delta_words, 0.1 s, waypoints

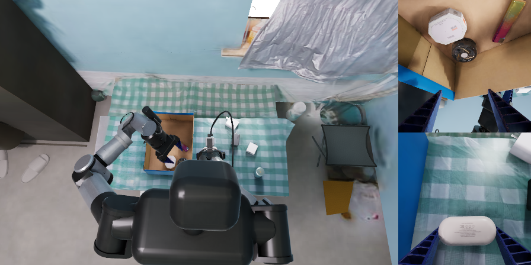R 60 1297 315, -2 82 57, 100 -1 4, 78. L -106 1210 268, 42 87 -27, 54 0 84, 71. Camera 1341, 0 95 31, 100 0 0

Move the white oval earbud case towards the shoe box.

R left 1 down 11 near 19 cw 2 close 41 L down 1 ccw 1 close 1
